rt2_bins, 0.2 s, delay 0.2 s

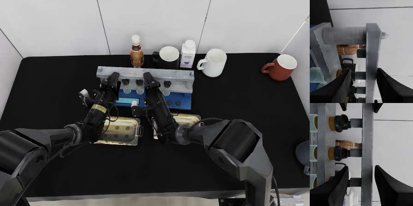R 442 -26 136, 97 26 0, -1 2 100, 43. L 454 86 132, 93 -37 -5, 4 -3 100, 42. Camera -1 -10 755, 49 -5 -87, -7 -100 2

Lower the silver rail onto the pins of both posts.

0 119 125 130 127 128 127 143 120 132 131 128 128 127 144
